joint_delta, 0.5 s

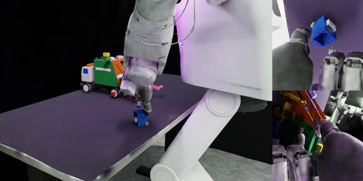R joints 101 -40 -30 70 -40 29 11, 484 -112 183, -49 69 -54, -82 -14 56, 29, tips -40 -76 199, -36 -111 197, -18 -75 99, 1 -78 91, 19 -87 80. L joints 54 -98 -12 130 -147 -10 -6, 210 246 57, 10 -6 -99, 83 -55 11, 57, tips -50 64 200, -49 130 201, -17 75 101, 3 76 93, 21 82 84. Camera -227 922 338, 54 -80 -26, -83 -56 0

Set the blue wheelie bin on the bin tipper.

R500500500500500500500502t500499500i500501500 L496516496486496496492502t500500500i500500500
